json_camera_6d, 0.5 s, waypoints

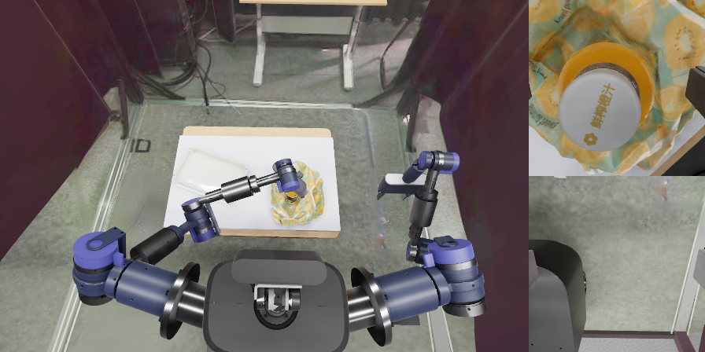R 515 86 1296, 0 45 90, 100 1 -1, 90. L 128 51 1376, 20 29 93, 67 65 -35, 90. Camera 1380, -1 -46 -89
{"right": {"position": [0.515, 0.086, 1.296], "rotation": [0.014, -0.895, 0.446, 1.000, 0.012, -0.007], "gripper": 0.090}, "left": {"position": [0.128, 0.051, 1.376], "rotation": [0.714, -0.697, 0.067, 0.671, 0.654, -0.349], "gripper": 0.090}}

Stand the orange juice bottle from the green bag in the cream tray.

{"right": {"position": [0.517, 0.085, 1.297], "rotation": [0.016, -0.895, 0.445, 1.000, 0.013, -0.008], "gripper": 0.090}, "left": {"position": [0.129, 0.062, 1.395], "rotation": [0.722, -0.688, 0.072, 0.665, 0.663, -0.343], "gripper": 0.090}}
